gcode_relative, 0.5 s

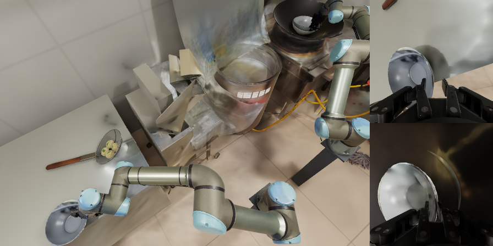R 738 -813 161, 32 -14 -94, -76 56 -34, 22. L 454 1143 89, 21 43 -88, -40 -78 -47, 41. Camera 1 745 1122, 50 -24 -83, -55 -83 -9

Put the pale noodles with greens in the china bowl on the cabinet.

T1 G91 G1 X0.3 Y0.2 Z-0.6 A-0.1 B-0.2 C0.0 S0.0
T2 G91 G1 X84.9 Y-75.6 Z50.7 A-8.9 B-8.2 C25.8 S66.3
